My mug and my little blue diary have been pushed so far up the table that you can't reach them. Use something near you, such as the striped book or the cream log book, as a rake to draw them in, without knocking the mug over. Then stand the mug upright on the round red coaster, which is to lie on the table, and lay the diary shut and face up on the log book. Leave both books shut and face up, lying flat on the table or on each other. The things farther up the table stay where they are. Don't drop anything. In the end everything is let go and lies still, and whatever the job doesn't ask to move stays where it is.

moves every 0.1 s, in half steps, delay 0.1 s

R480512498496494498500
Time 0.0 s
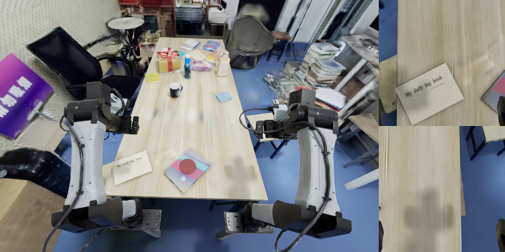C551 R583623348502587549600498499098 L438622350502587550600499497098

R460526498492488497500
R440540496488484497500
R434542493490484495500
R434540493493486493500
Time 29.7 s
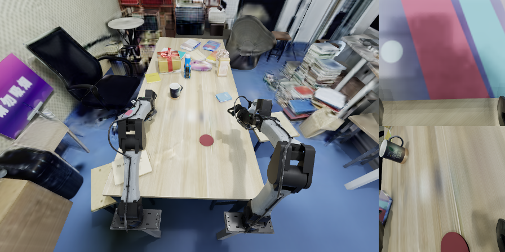C551 R566653402457555571571570489098 L428687424459584536563498577098

L498504496
L498508496
L498508496
L498508496
L500508496
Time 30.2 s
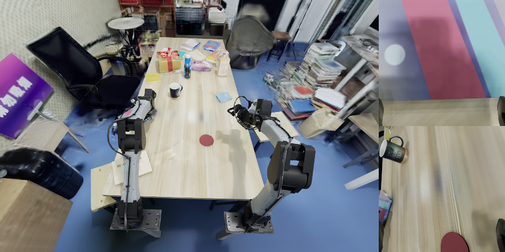C551 R566653402457555571571570489098 L428686424459583537564497577098

L500508496
L500508496
L500508498
L500506498
L500504500
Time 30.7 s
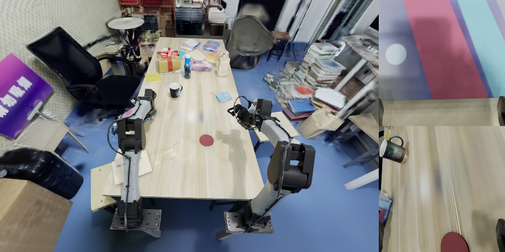C551 R566653402457555571571570488098 L428686423458583536563498577098

hold
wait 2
L496492500505502494500
L492482499509504489500
L484464496518508478500
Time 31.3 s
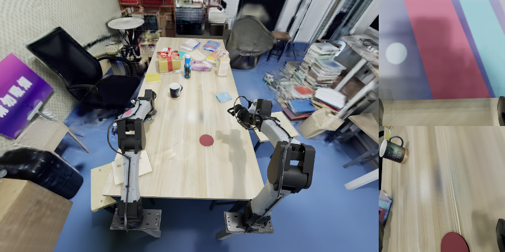C551 R566653402457555571571570488098 L427687423459584536564498577098

L480440498528512467500
L478436498532514459500
L480446498533518457500
L484472494529522455500
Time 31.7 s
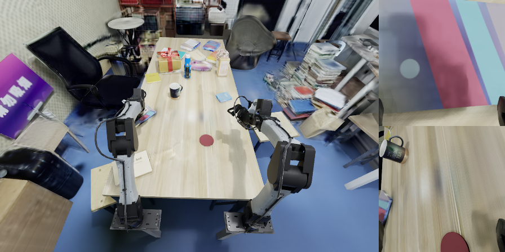C551 R566653402457555571571570488098 L420679422470582549563478575098

L489492491527524453500
L487500491529526453500
L487498491531526453500
L487492491533526453500
